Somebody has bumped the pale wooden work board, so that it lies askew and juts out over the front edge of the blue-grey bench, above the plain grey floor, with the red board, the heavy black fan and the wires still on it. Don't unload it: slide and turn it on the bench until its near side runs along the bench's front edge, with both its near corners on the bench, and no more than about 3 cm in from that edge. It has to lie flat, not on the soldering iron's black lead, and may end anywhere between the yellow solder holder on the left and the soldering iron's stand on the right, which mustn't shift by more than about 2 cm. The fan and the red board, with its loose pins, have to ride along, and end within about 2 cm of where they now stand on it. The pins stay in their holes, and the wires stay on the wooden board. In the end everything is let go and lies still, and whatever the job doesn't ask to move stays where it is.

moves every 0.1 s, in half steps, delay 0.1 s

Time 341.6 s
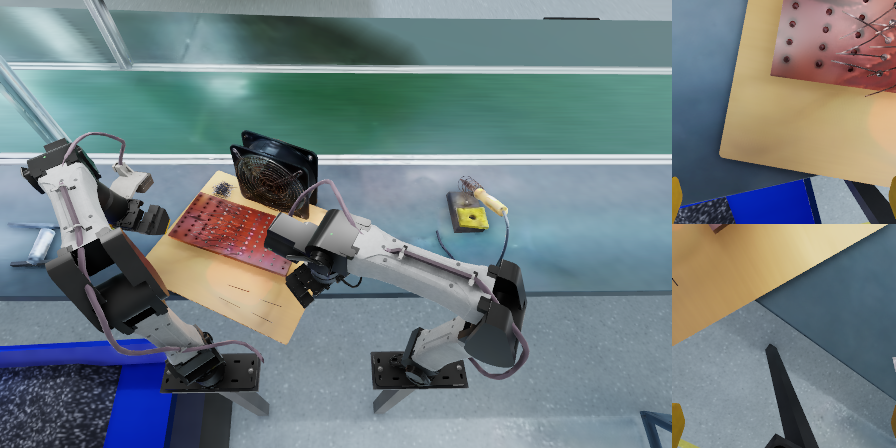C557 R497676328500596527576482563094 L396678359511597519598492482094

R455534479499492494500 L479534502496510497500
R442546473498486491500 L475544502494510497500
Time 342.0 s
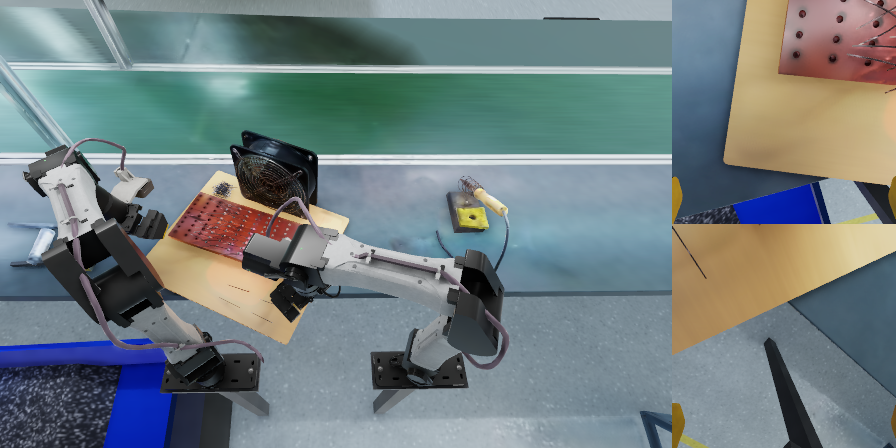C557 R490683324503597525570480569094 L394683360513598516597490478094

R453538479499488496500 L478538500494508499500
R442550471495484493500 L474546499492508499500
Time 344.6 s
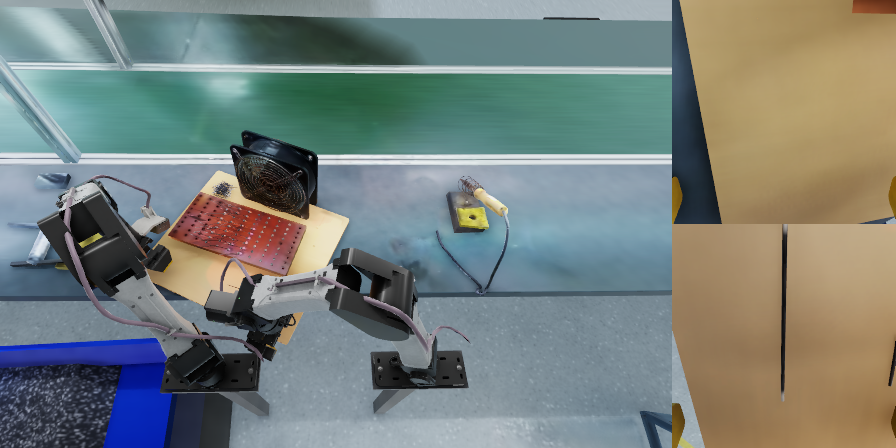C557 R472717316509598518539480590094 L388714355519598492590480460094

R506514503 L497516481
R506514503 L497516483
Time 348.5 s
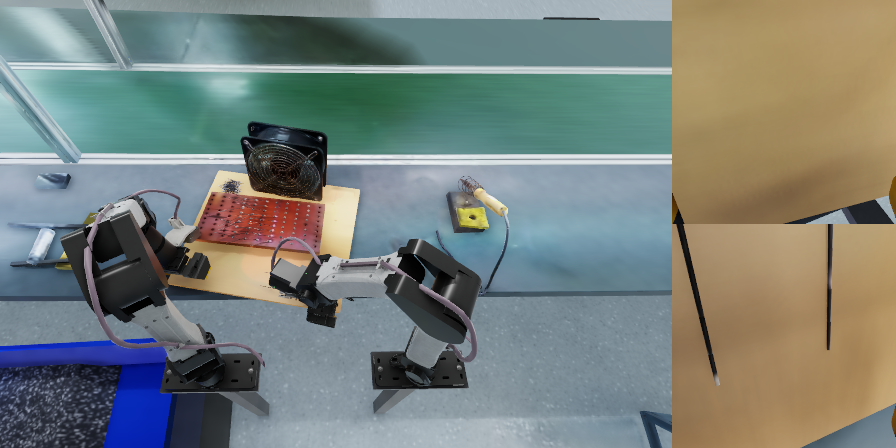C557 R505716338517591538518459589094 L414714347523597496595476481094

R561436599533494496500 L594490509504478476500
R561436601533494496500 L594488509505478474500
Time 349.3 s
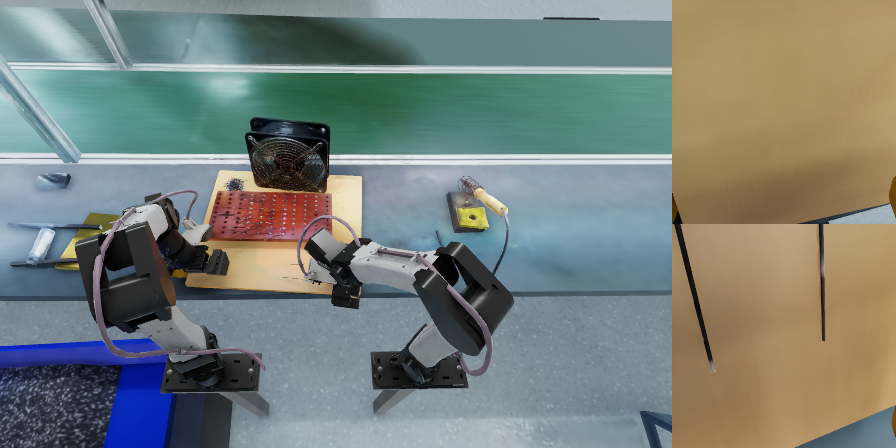C557 R515716347509593534512465593094 L423714348521598499598479494094

R543432585543510490500 L576482508506496469500
R547430586545512486500 L580480509507496465500
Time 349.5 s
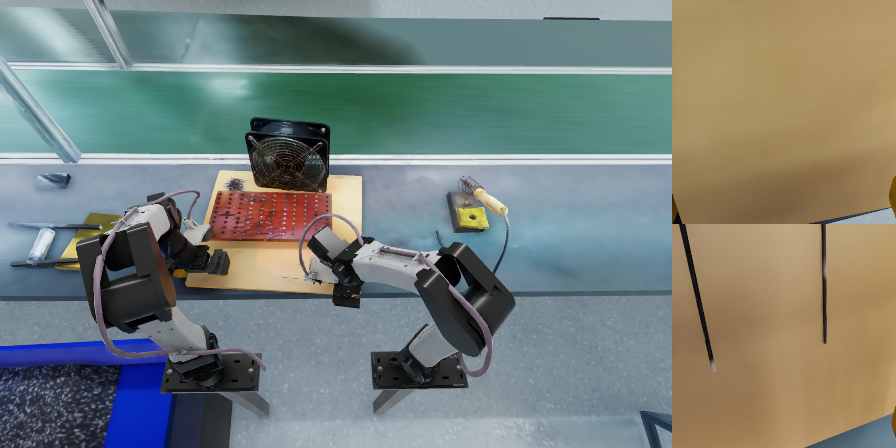C557 R515716347507594533511467594094 L423714348519598499598481495094

R533446563537512488500 L560484505505498472500
R519460540530510491500 L538486501504500478500
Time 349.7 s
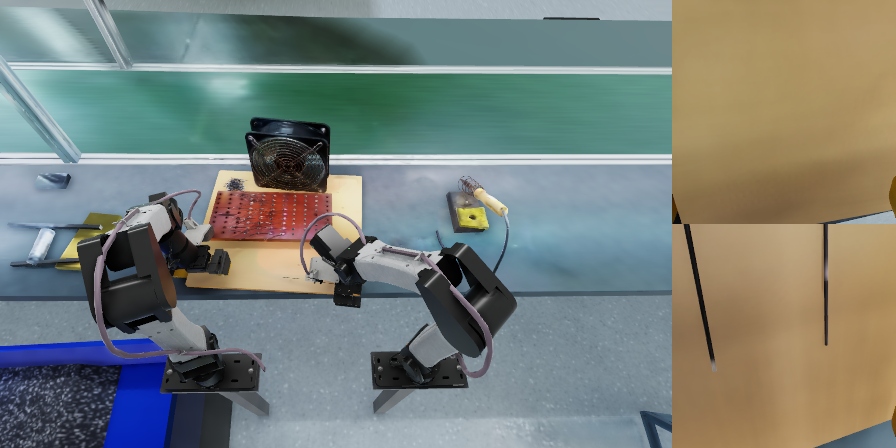C557 R515716347505595532510468594094 L423714348518598499598482496094

R514468533526510493500 L531488500503500482500
R508470510515508497500 L508490503503500486500
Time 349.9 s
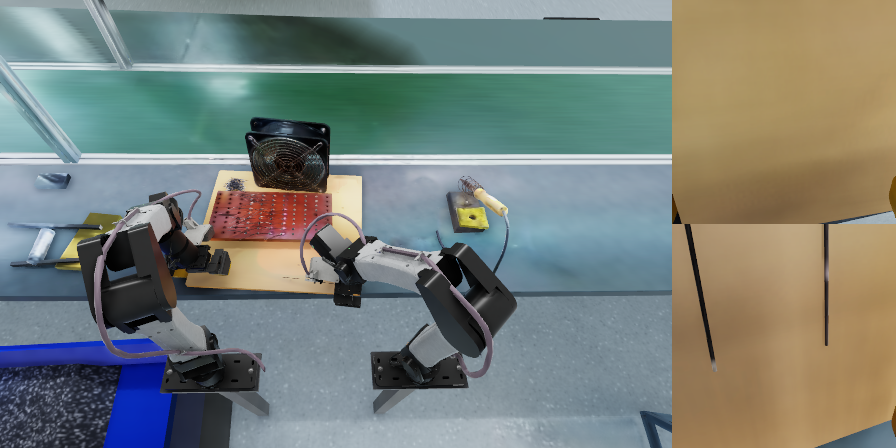C557 R515716347506594533510467594094 L423714348518598499598482496094

R506474491504508501500 L489490504501500492500
R500476480497506504500 L477492506501500496500
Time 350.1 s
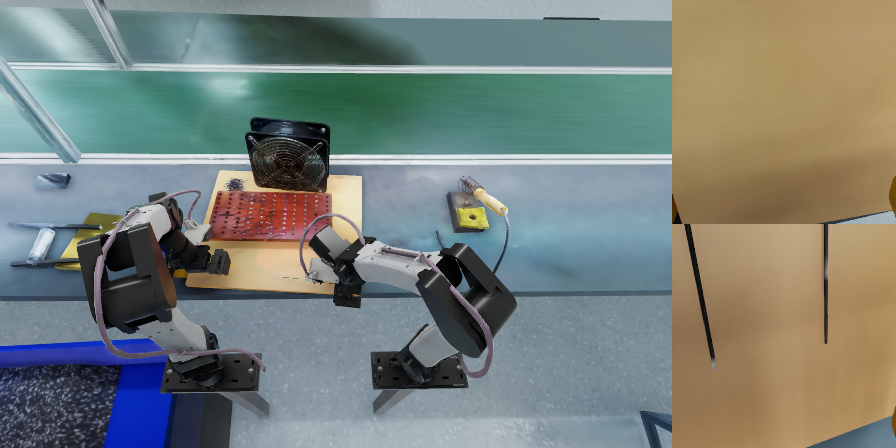C557 R516715346509594533511466594094 L423714347520598498598480497094

R489480482497504508500 L475492514
R483484485490502512500 L473492526
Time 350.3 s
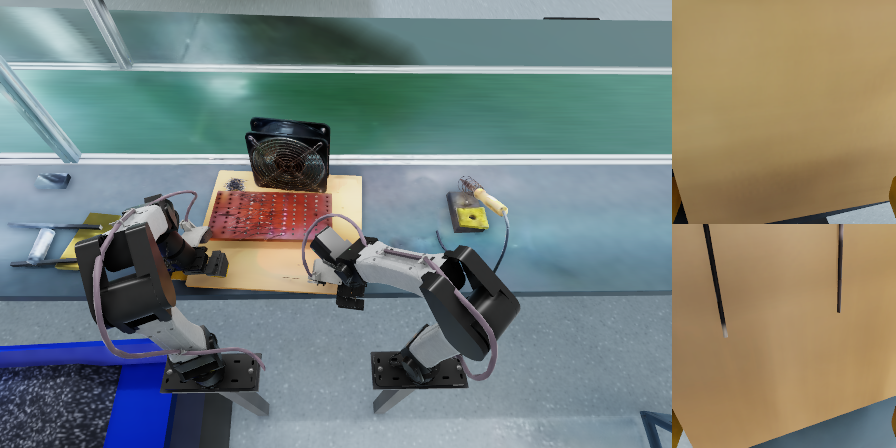C557 R518715344511595530511468594094 L422714347520598497598480497094

R481484484483502515500 L472492529
R477482492487502516500 L476492528
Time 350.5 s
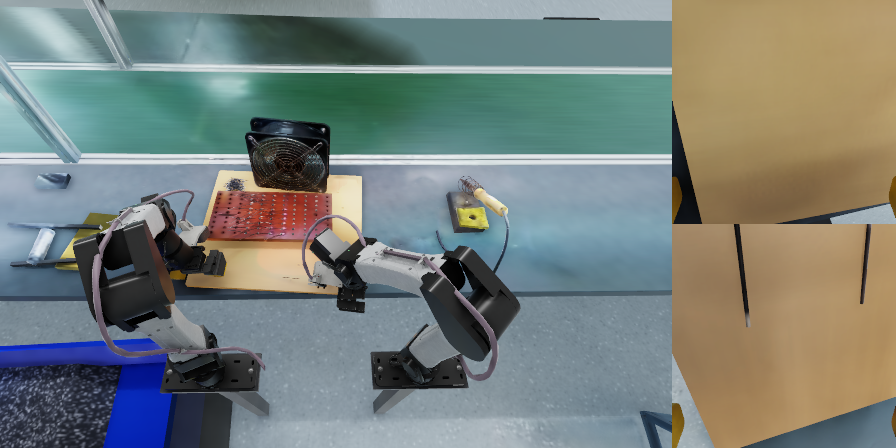C557 R518715342511596526511473596094 L420714348521598497598479497094

R477486502483502515500 L486494522
R482492507477502514500 L493494515
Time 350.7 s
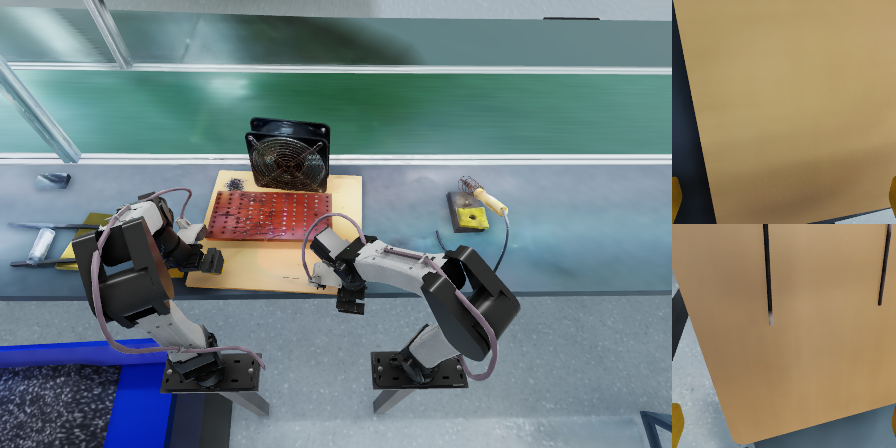C557 R517715341509597522513477596094 L419714348521598497598479497094

R486498512475500514500 L498494510
R485498514479498514500 L501494504
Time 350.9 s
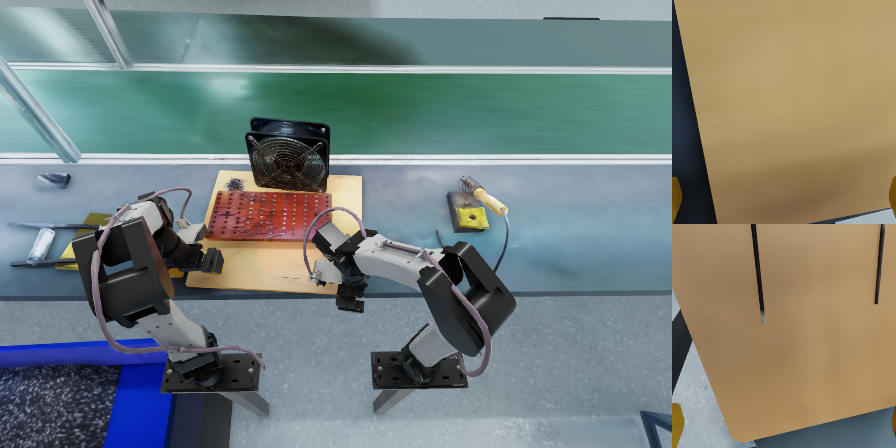C557 R518715342509598515516484597094 L419714348521598497598479497094

R485498514481496513500 L506494501
R487496514484496511500 L509494496
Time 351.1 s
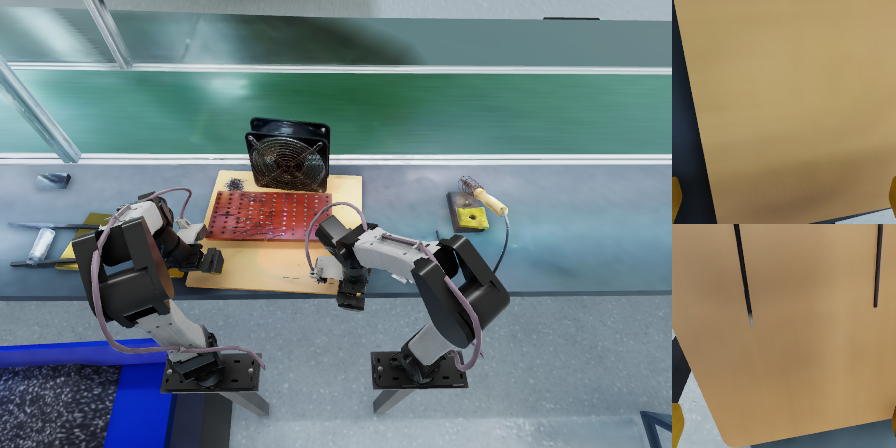C557 R518716343507599510516489598094 L419714348521598497598479497094

R485496514486494512500 L512494492
R489498506490494510500 L509494496
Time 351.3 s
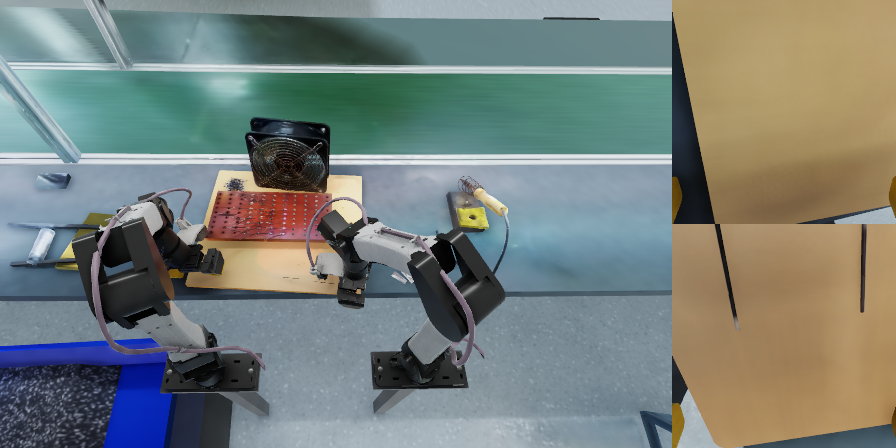C557 R517716344506600507516492598094 L420714347521598497598479497094

R487498502492496509500 L506494499
R488498498495496507500 L504494501
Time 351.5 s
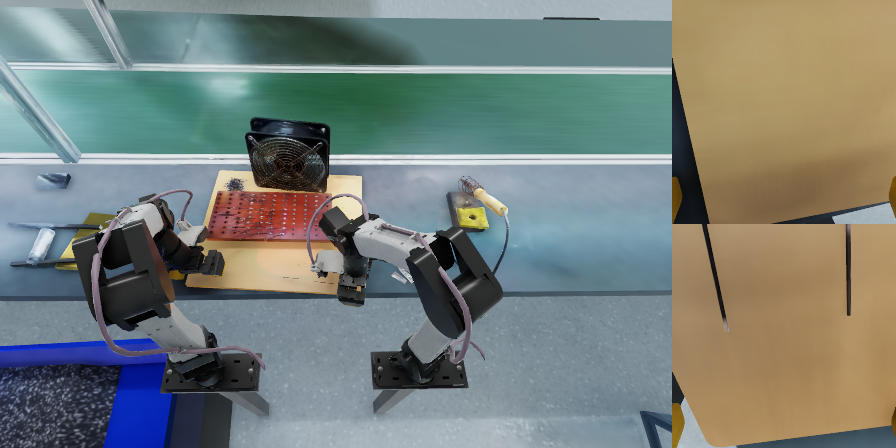C557 R517716344505600506516493599094 L420714347521598497598479497094

R488500498495498507500 L504494501
R488500498495498507500 L504492503
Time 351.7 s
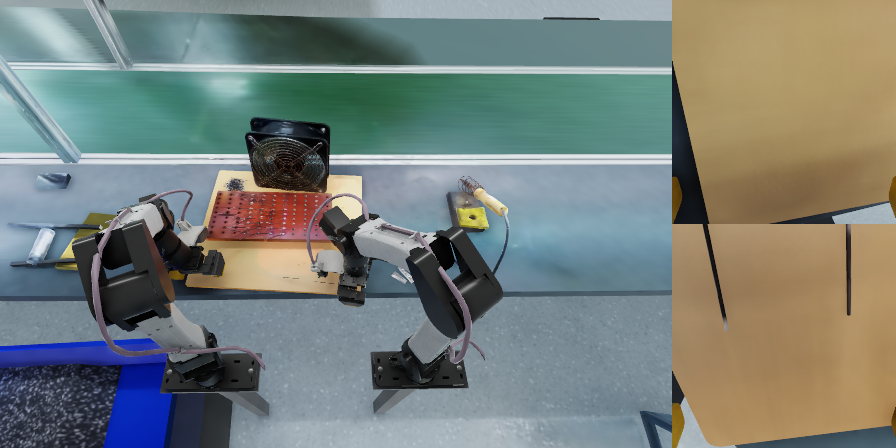C557 R517716344505600506516494599094 L420714347521598497598479497094

R490500498495498505500 L504492503
R490500498497498506500 L503494505
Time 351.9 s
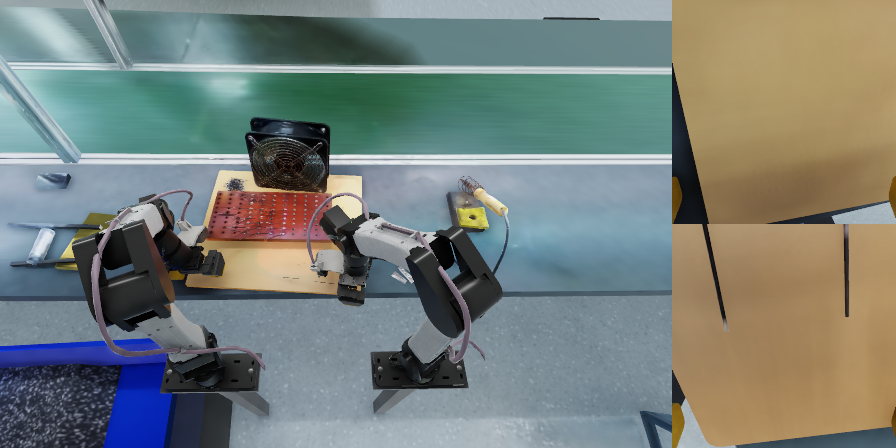C557 R517715345504600505516495599094 L420714347521598497598479497094

R492500497 L501496504
R494500497 L502496502
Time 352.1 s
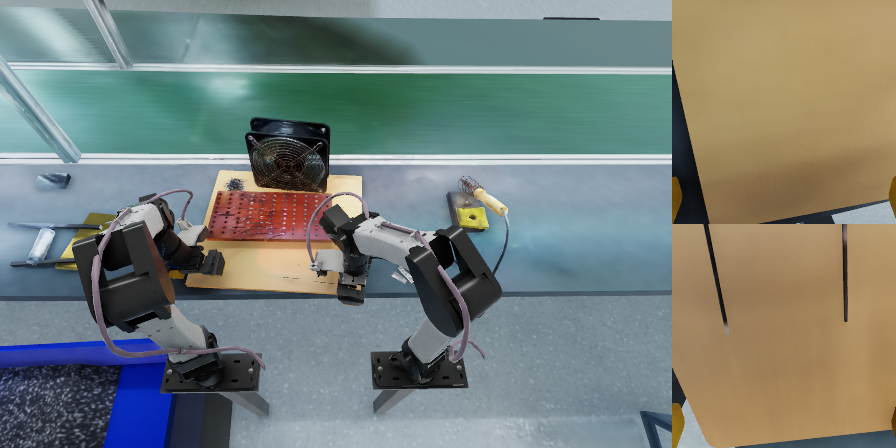C557 R517715345504600504515495599094 L420714347520598498598480496094

R494500497
R496500497
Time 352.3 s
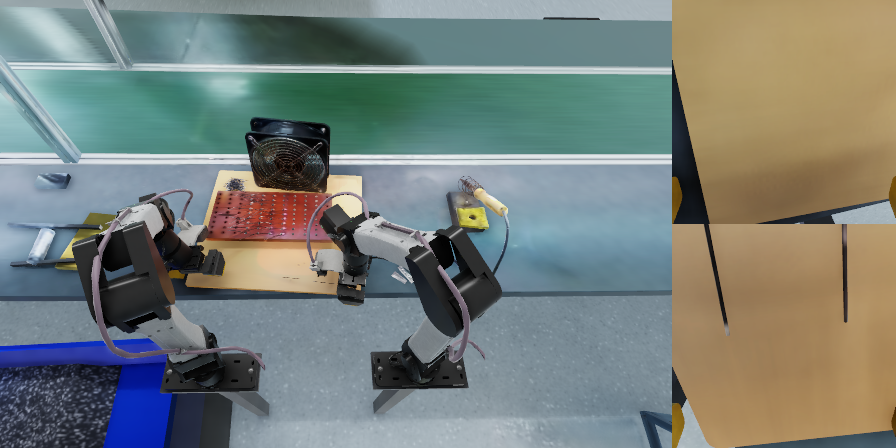C557 R516715345503600504515495599094 L420714347520598498598480496094

hold
hold
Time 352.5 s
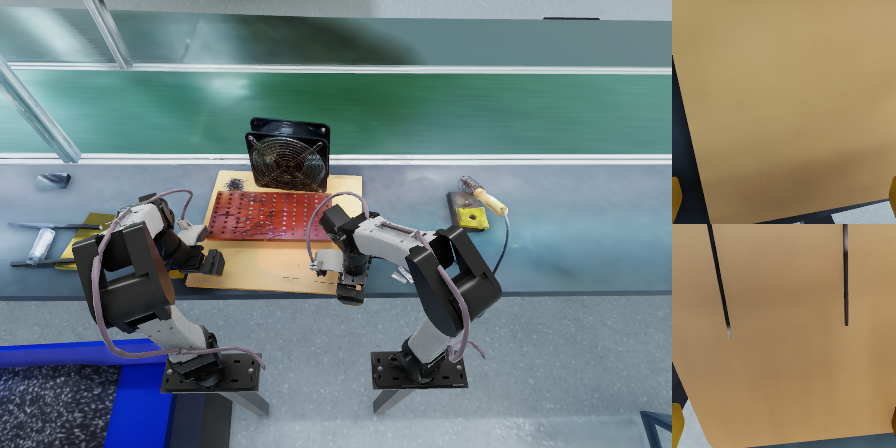C557 R516715344503600504515496599094 L421714347521598498598479496094

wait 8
R501498516505500497500 L522500504501500496500
R501496537511500494500 L542500506501500492500
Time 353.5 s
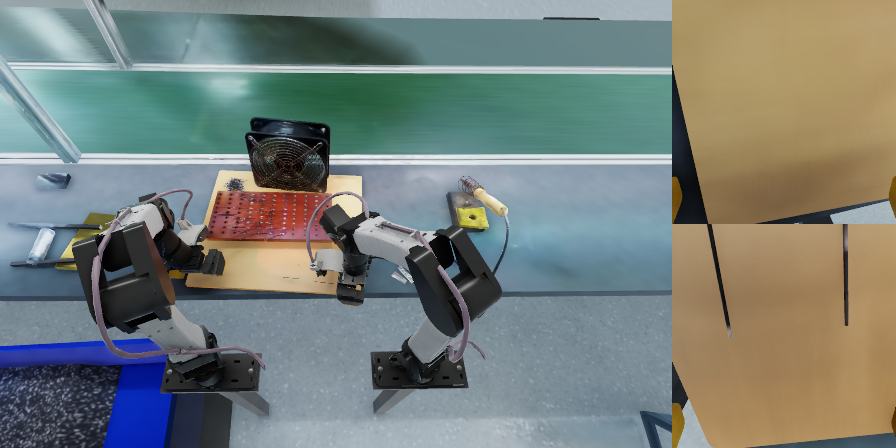C557 R516715345502600504515496599094 L421713348521598498598479496094

R517488554523502486500 L562496507504502480500
R535480563532504480500 L571492503506500469500
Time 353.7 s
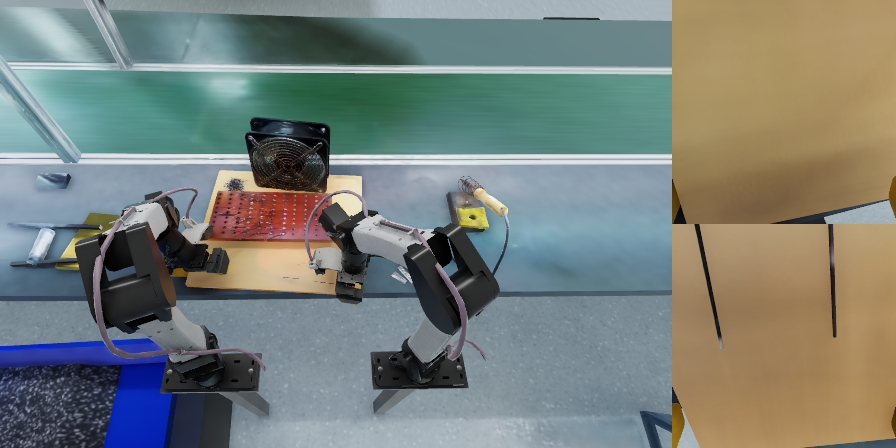C557 R515715347502600505514495599094 L423713348520598498598480495094

R548472568538506472500 L586486508508502457500
R557464580547508468500 L601480513512504447500
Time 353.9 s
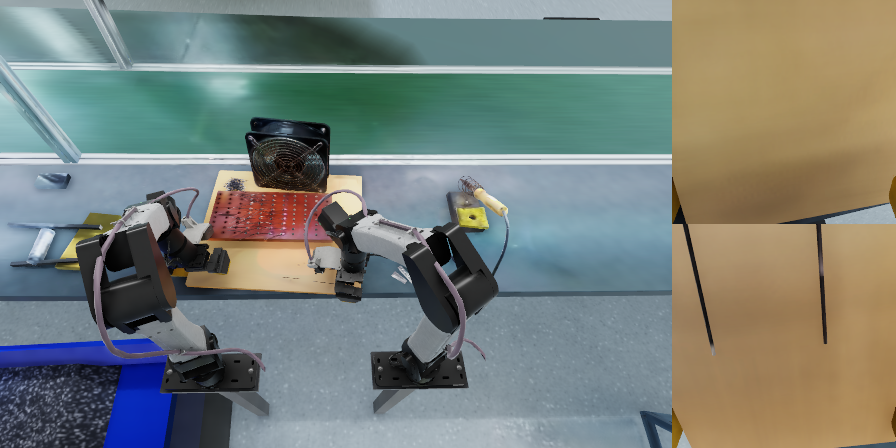C557 R515715347502600505514495599094 L423713348520598499598480496094

R561458587551510465500 L609476514512504443500
R567452590556510462500 L616472513513504439500
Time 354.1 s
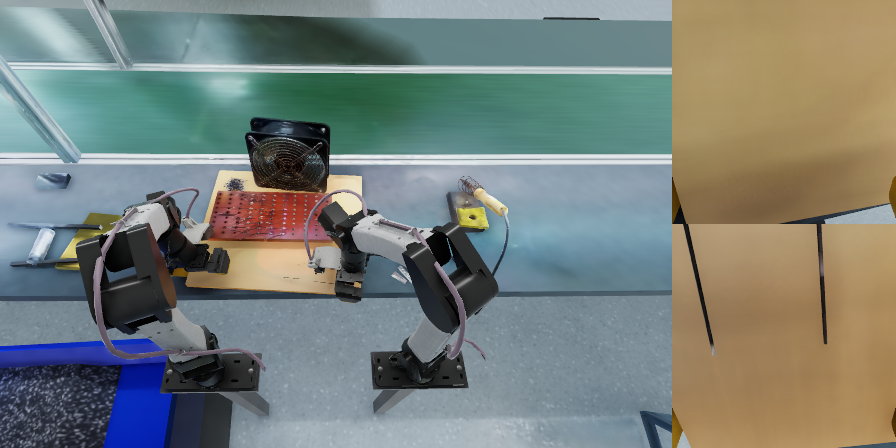C557 R515715347502600506513494599094 L424713348520598499598480496094

R568450592558514462500 L617470516514506437500
R568448592558514462500 L619470516514506435500
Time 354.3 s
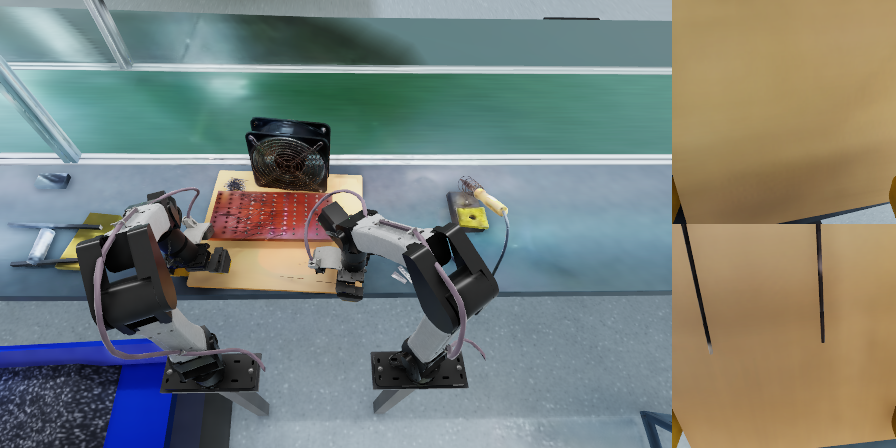C557 R517715348506599510512490599094 L425713349522597500597478496094

R560450584551514469500 L611472514513506439500
R551450577545514476500 L605474513512506443500
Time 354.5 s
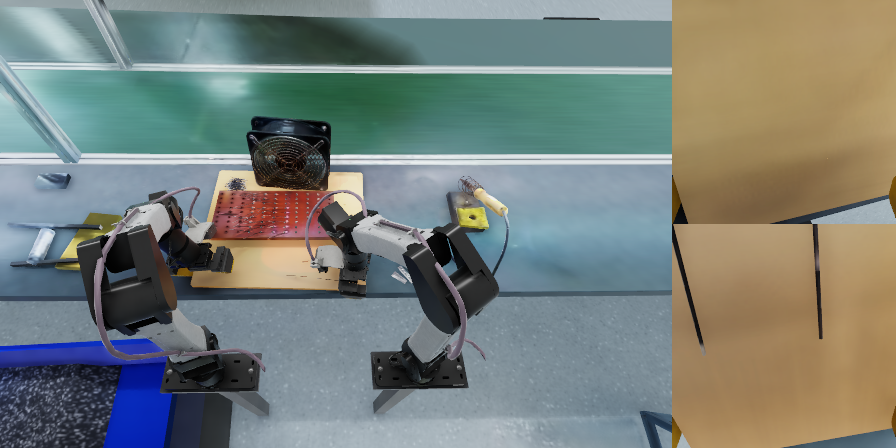C557 R519715350510599513511485598094 L427712349526597501597474497094

R547452576542512479500 L603476513512504445500
R545454577540512483500 L601476513511504449500
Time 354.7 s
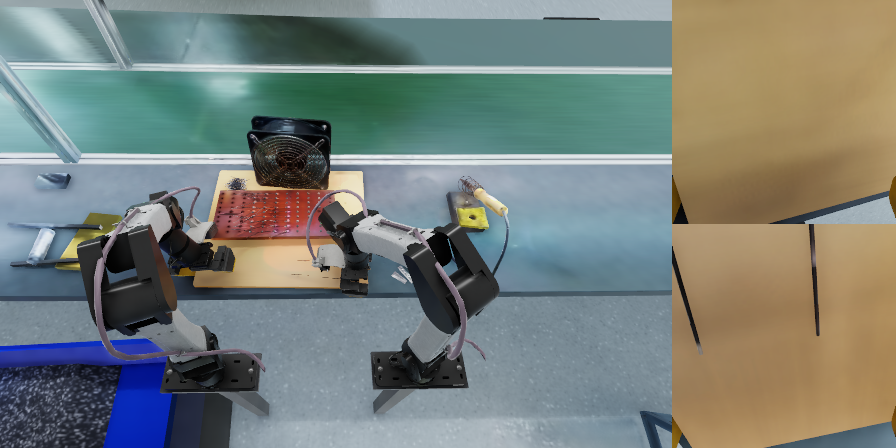C557 R520715351512598515511484598094 L428712349527596501596473497094

R545454577537510485500 L603478513509504449500
R541456575535508484500 L601476513509504451500
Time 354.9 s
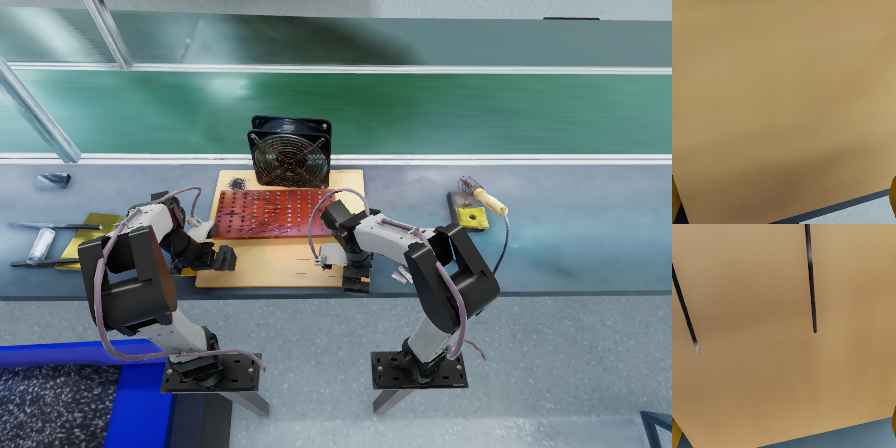C557 R522715353513598516510483598094 L429712349528596501596472497094

R539456574535508486500 L599476512509502451500
R537454574535506486500 L599476512511502451500
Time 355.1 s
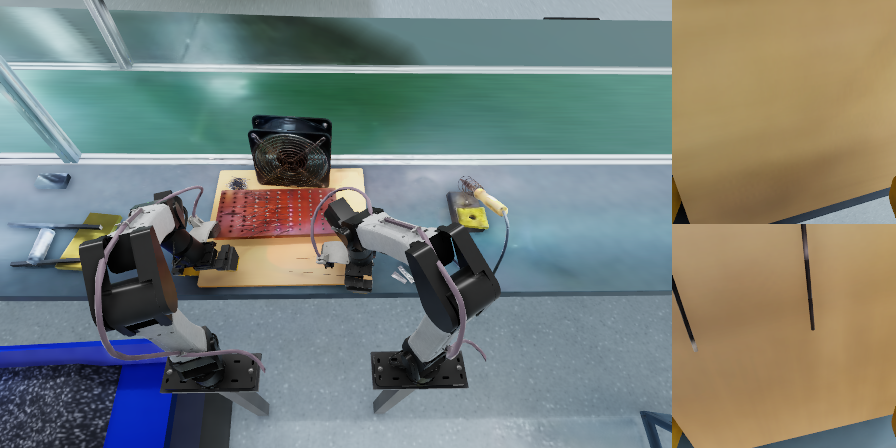C557 R523715354513598517510482598094 L431712349528596501596472498094

R532456569533508486500 L595476512511504451500
R529456564533508486500 L592476509509504453500
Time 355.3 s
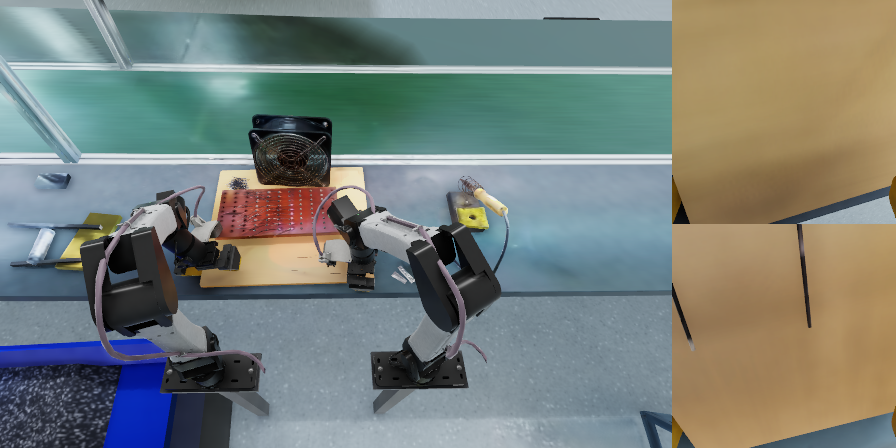C557 R524714355512598517509482598094 L431712350529596502596471499094

R527456562533510488500 L588478508509506453500
R524458559533510488500 L586478508508506455500
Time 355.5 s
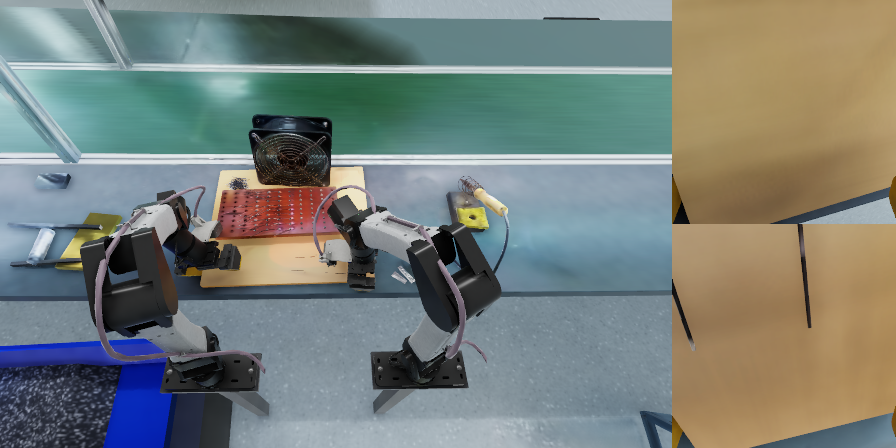C557 R524714355513598517508482598094 L432712350529596502596471500094

R512466543523510494500 L566484504507506465500
R503474529516508499500 L549492501505504474500
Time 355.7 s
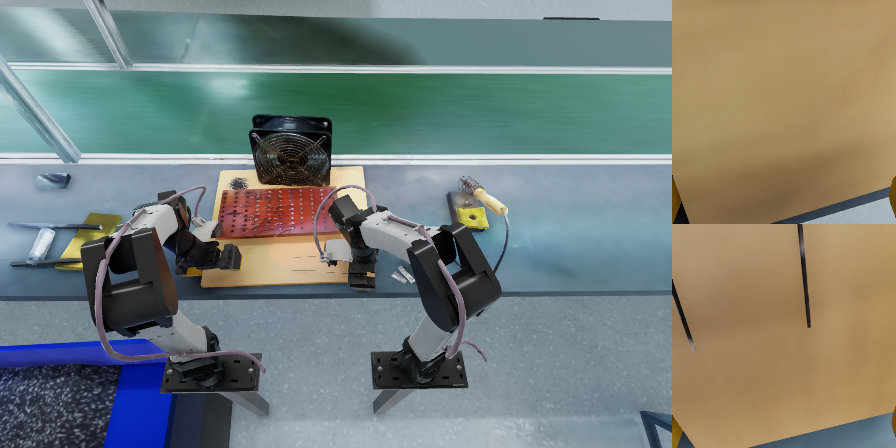C557 R524714355513598517508482598094 L432712350529596502596471500094

R493482517511506504500 L531498500503504484500
R483490503504506509500 L515504495499504494500
R469484480498506512500 L487498492498504502500
R459478456493510515500 L459490488496506511500
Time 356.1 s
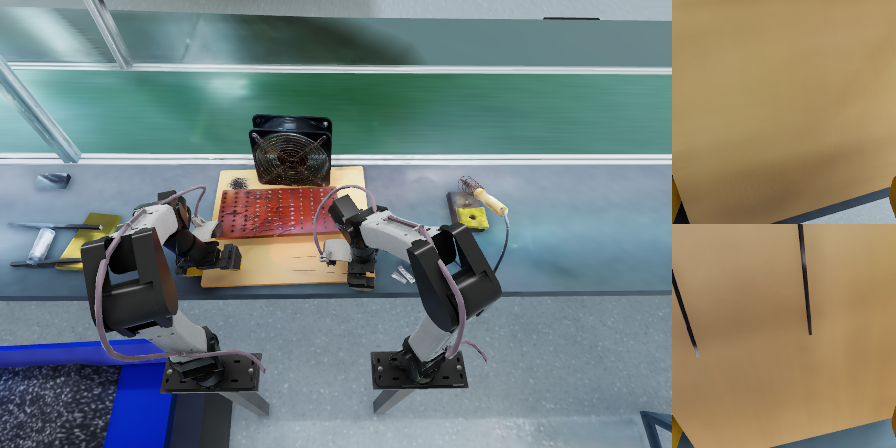C557 R522715355509598516509484598094 L432712350529596502596471500094

R454474443491510515500 L435484488496508522500
R467430459500512512500 L429444499498506520500
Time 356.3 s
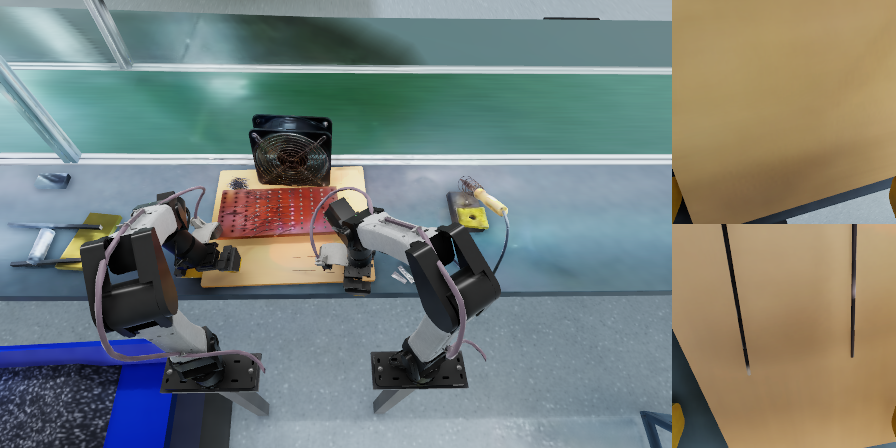C557 R518715348506599509508491599094 L430712347528596499596472500094

R482392474507512507500 L438408507501506516500
R489358496515512505500 L448380515508506514500
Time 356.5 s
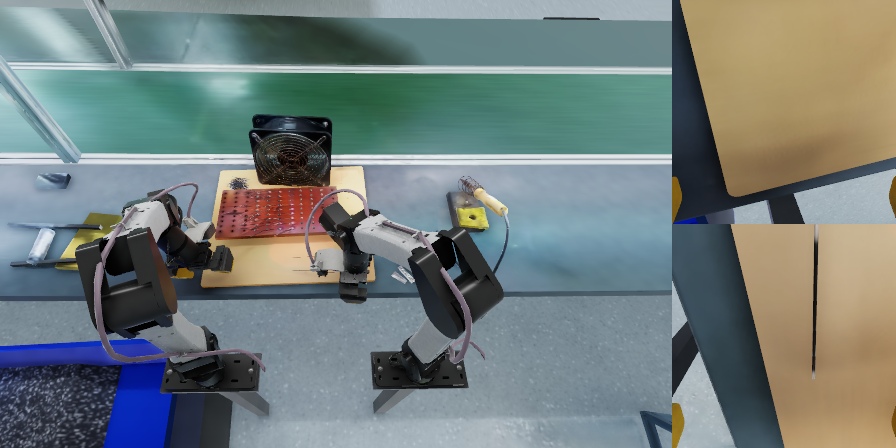C557 R517709343505600503510497599094 L426705346526597495597474500094

R488346508519510506500 L454370516510506512500
R494392513520510504500 L465414514508506512500
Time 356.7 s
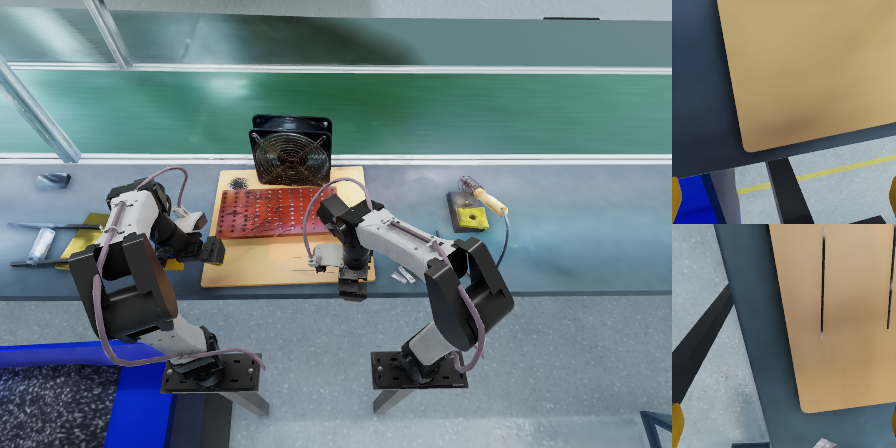C557 R516697342504600504510496599094 L424694347525597497597475499094

R497440516518508501500 L472462511506504509500
R506474511513508498500 L479494502501504506500
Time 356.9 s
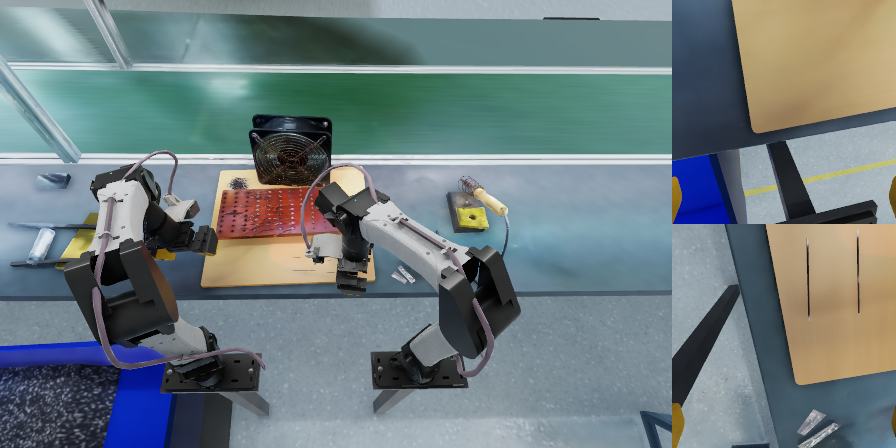C557 R514692343502600506511493599094 L422689349523597500597477498094

R508480510513506496500 L482498499497502506500
R508480510513506496500 L484498499497502506500
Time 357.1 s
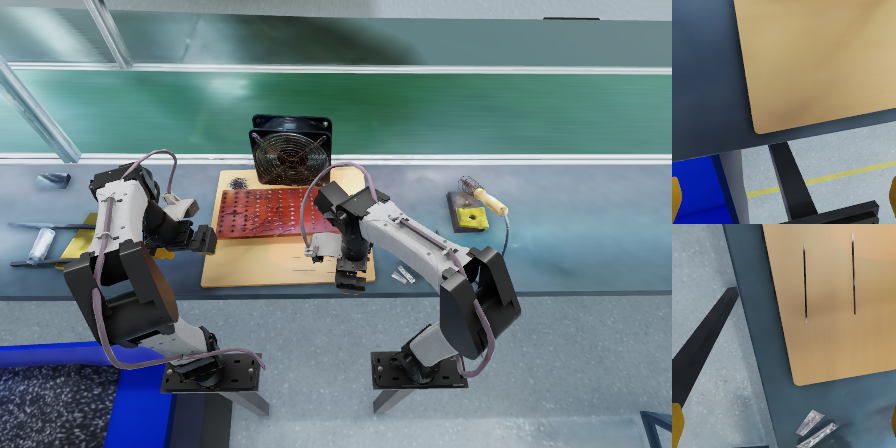C557 R514692343502600506511493599094 L422689349523597500597477497094

R508480510511506496500 L484498501499502506500
R508480512511506498500 L486500501
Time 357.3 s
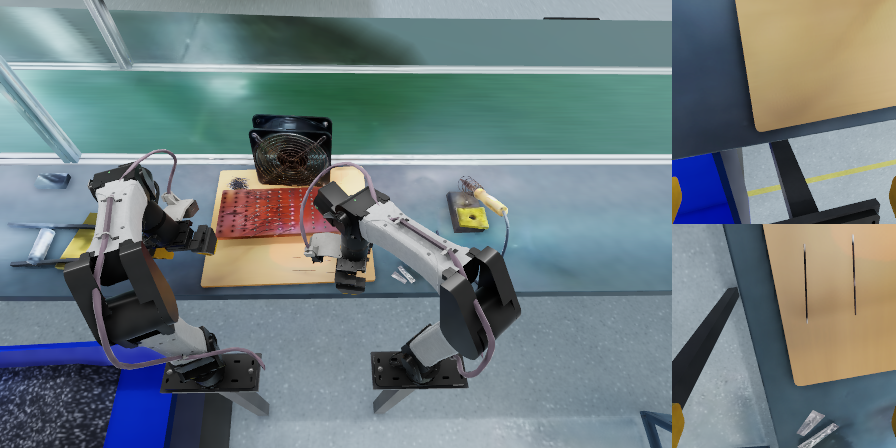C557 R514692343502600506512493599094 L422688349522598500598478497094

R506484511511504498500 L490502500
R507490507509502498500 L494502501
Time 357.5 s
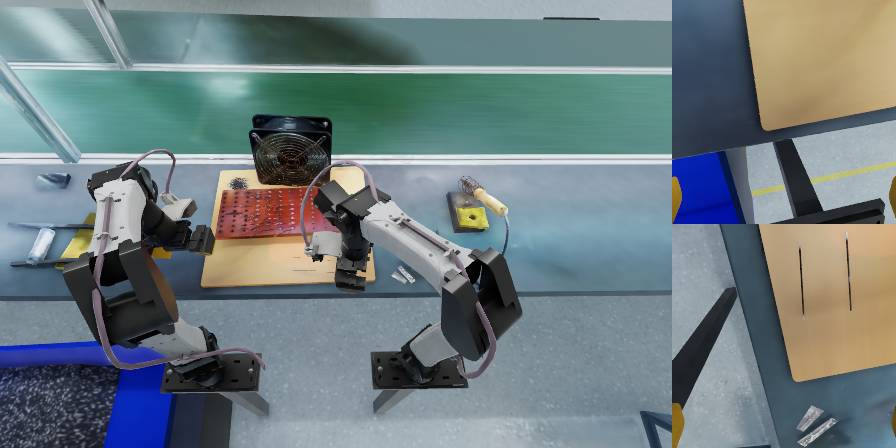C557 R515690343502600509514491599094 L421688348521598500598479497094

R506496503
hold
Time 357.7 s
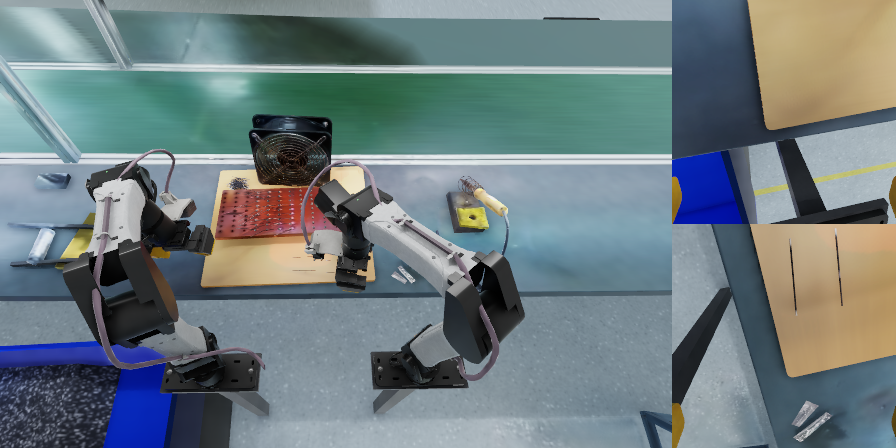C557 R515690344503599511514489598094 L420688349520598500598480496094

hold
hold
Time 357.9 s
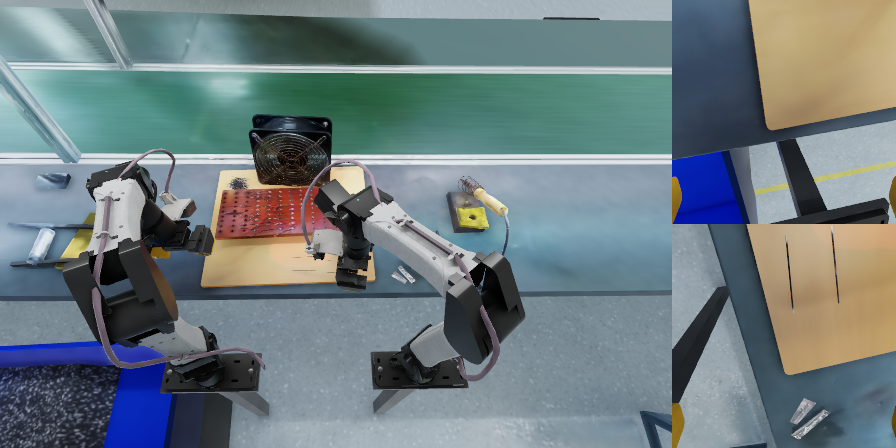C557 R516690344503599511514488598094 L420689349520598499598480496094

hold
R506508501495516503500
R512514502493532507500
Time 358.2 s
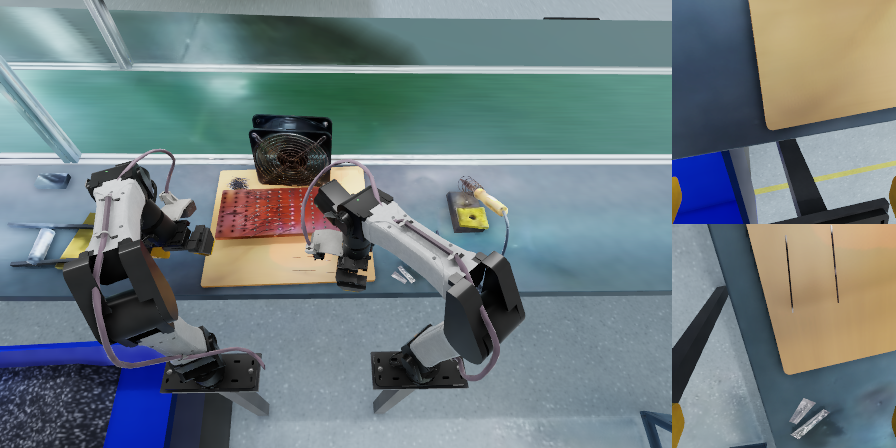C557 R515690344503599511515488598094 L420689349520598499598480496094

R516520503490546510500
R520526502488552512500
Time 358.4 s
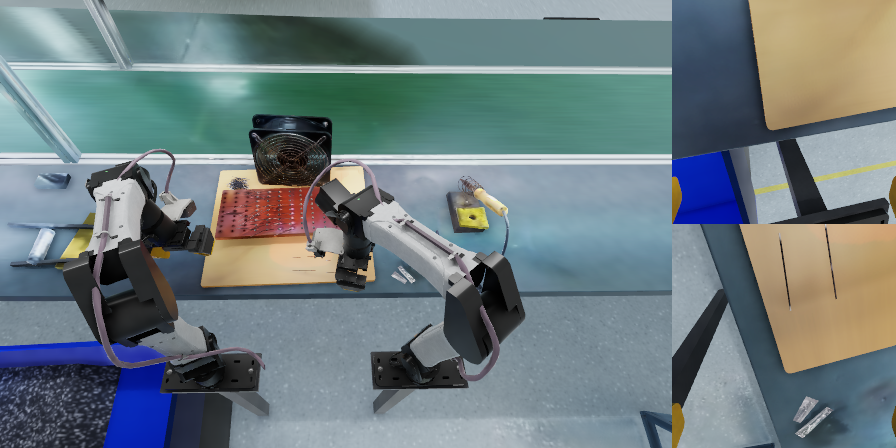C557 R517690345503599511525489596094 L420689349520598499598480496094

R516532499485554514500
R517538495483556513500
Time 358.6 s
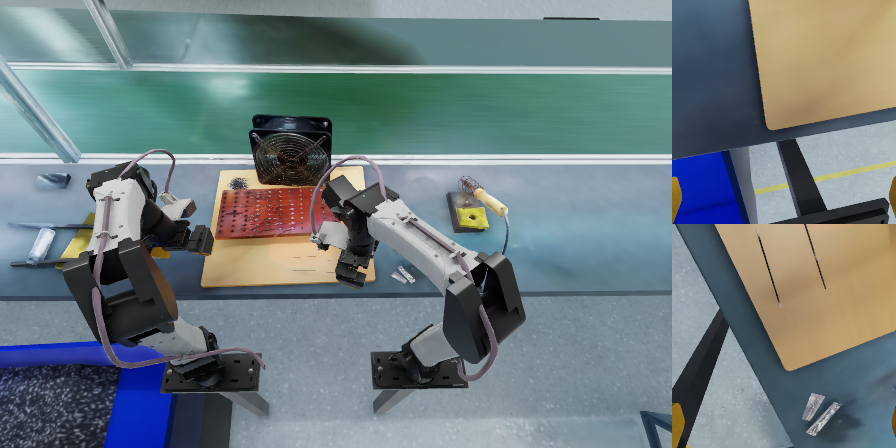C557 R518691346501600510538490592094 L420689349520598499598480496094

R516540493481556513500
R514542490481556513500
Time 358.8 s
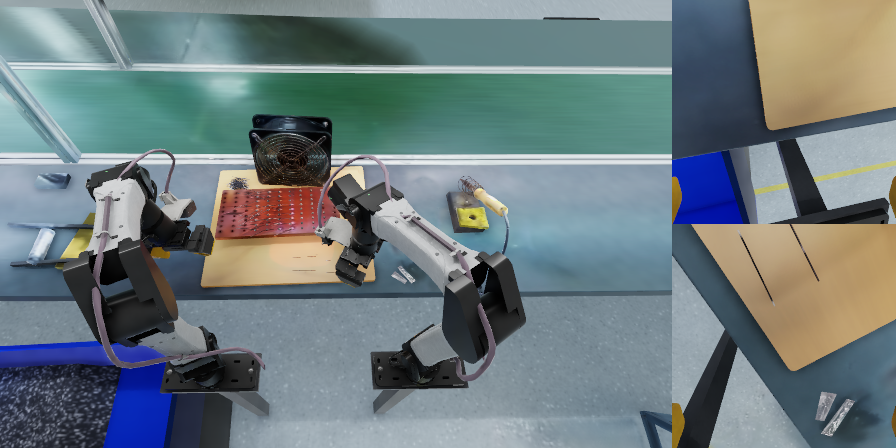C557 R520692347500600508550493586094 L420689349520598499598480496094

R514546490481556513500
R512546490479556512500
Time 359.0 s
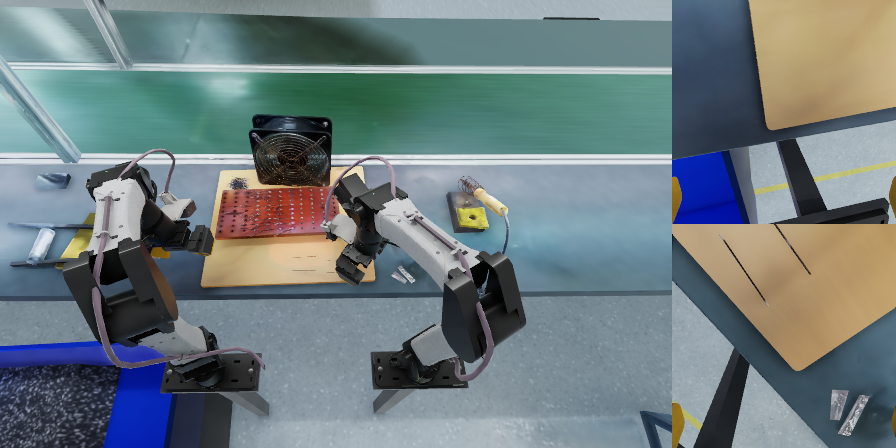C557 R521694347497600507562496579094 L420689349520598499598480496094

R512546490479558512500
R510548490479558514500
